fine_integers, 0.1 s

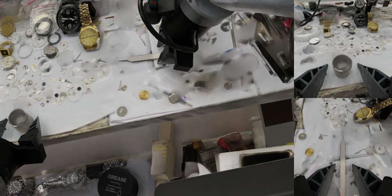R 488 129 11, 8 57 -82, 99 -14 0, 30. L 414 379 12, 81 -14 -57, -17 -98 -1, 56. Camera 3 1 854, 43 17 -89, -13 -96 -25
48754,12875,1146,-20090,-17510,-6436,2995,41388,37925,1236,27111,-2428,14112,5582

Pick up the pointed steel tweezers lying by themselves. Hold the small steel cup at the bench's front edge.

48738,12858,1169,-20112,-17537,-6313,3016,41385,37916,1233,27094,-2423,14187,5456
